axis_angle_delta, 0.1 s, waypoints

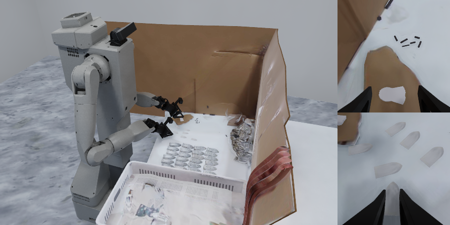R 346 149 13, 50 59 -63, 71 -70 -10, 18. L 363 327 63, 63 46 -63, 54 -84 -9, 56. Camera 887 -1392 1306, -28 78 -56, 94 34 0

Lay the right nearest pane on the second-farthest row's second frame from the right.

right position: -0.1 -0.4 3.1; rotation: -0.69 0.20 -0.69 0.8; gripper: 1.2
left position: -0.2 0.1 -0.5; rotation: -0.36 0.86 -0.35 0.6; gripper: 5.7
